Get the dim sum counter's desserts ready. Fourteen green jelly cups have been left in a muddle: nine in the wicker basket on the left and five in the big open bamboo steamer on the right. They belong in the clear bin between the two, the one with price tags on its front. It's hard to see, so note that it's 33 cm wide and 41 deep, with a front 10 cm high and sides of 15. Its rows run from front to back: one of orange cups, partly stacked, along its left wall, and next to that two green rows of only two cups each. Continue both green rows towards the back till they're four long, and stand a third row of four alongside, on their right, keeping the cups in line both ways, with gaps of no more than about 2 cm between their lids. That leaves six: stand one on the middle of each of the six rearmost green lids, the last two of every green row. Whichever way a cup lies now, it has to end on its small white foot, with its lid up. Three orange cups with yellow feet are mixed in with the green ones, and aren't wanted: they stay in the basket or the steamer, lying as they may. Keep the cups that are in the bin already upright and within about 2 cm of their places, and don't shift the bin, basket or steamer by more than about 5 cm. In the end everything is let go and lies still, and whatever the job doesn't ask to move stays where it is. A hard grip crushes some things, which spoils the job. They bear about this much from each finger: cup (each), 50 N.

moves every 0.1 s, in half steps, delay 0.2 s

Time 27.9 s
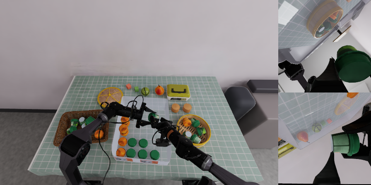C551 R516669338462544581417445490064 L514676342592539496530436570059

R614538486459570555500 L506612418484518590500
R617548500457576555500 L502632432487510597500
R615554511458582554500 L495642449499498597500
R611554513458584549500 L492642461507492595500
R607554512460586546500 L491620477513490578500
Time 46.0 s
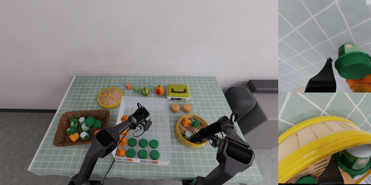C551 R579722329454589499429462441058 L482725360473594521443502418067

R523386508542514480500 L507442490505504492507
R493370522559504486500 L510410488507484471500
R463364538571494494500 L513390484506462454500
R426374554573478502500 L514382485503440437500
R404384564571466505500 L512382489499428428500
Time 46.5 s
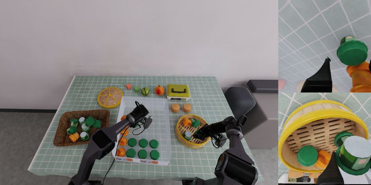C551 R579704332462590523424484437058 L484715360481595524445510417073

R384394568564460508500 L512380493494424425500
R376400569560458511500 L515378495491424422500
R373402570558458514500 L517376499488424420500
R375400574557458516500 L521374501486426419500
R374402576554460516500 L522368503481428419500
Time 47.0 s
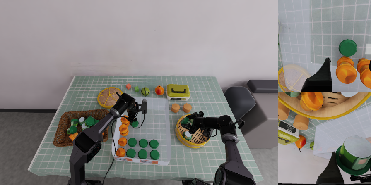C551 R559687342449573545440507420058 L485694360510597522493523403073

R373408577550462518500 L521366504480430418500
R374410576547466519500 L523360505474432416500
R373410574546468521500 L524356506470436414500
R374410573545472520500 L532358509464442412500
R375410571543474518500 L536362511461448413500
